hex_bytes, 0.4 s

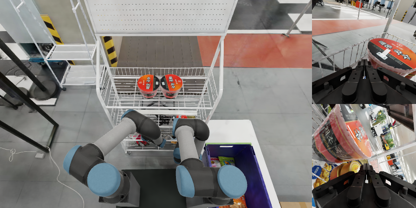R 256 1341 635, 36 23 90, 47 -88 4, 1. L 113 1356 733, 78 37 50, 60 -21 -77, 1. Camera 1817, -1 84 54, 100 1 0

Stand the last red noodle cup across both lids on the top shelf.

8067F5818800800800FFF8347F582779D8077F9FE1
